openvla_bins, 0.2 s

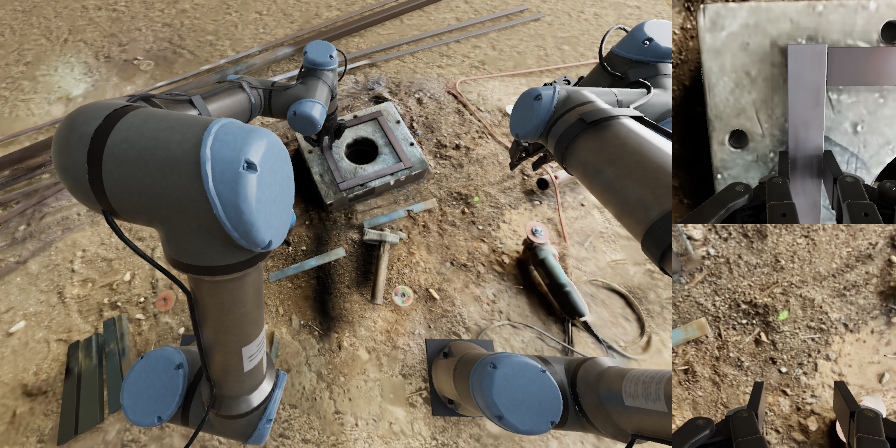R 457 -142 687, 1 37 93, 100 3 -2, 49. L -32 -241 887, 0 38 93, 93 -34 14, 25. Camera 820, -1 -37 -93

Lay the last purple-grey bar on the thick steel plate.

128 128 128 128 128 128 142 128 128 128 128 128 128 1
